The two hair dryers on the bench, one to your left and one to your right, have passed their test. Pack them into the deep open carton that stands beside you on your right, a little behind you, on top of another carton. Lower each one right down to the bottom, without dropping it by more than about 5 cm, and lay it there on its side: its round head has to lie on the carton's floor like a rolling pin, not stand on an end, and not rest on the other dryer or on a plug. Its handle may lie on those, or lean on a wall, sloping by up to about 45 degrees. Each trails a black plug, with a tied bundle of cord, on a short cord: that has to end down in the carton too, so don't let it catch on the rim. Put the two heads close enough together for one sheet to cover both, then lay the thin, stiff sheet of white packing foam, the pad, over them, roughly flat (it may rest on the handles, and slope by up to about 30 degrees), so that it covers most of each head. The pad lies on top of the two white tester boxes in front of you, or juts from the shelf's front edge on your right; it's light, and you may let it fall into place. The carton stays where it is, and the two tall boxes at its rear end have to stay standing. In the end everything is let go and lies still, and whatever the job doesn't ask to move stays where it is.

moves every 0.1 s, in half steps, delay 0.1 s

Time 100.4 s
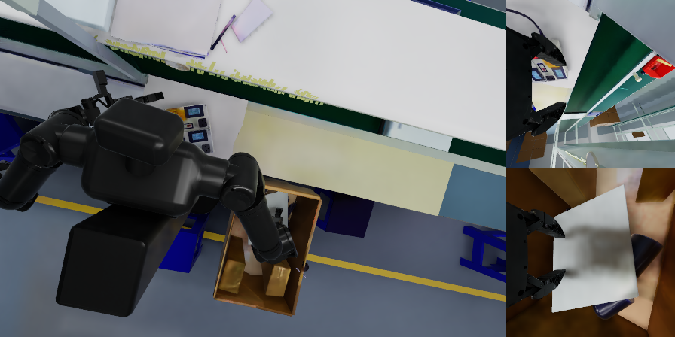C597 R561869146530595497506501600080e529724164 L431793291575557533561421499090e342719209

R496514498
R496514498
R496512500
R498512502
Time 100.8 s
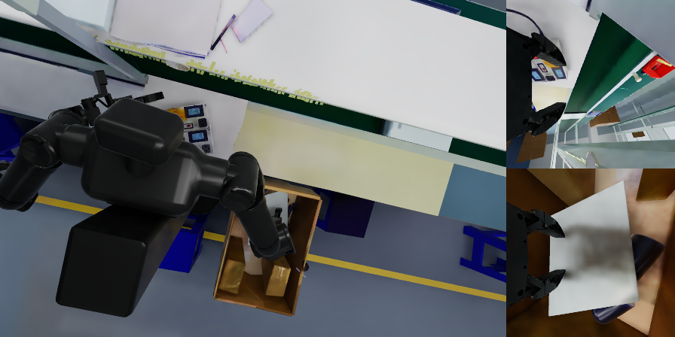C597 R561871145530595497506501600080e528727167 L431793291575557533561421499090e342719209

R498512502
R498512502
R498512502
R496514504
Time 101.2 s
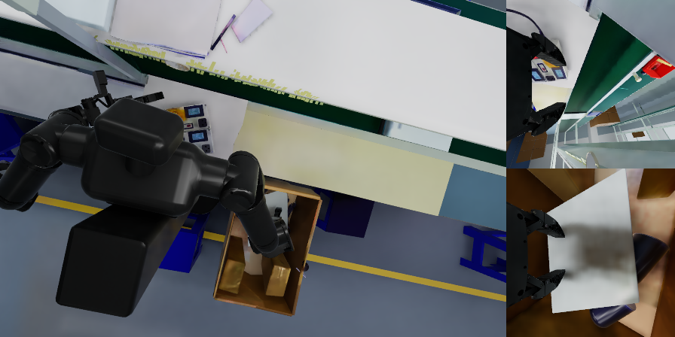C597 R561873145530595497506501600080e527730169 L431793291575557533561421499090e342719209

R500500500
R500500500
hold
hold
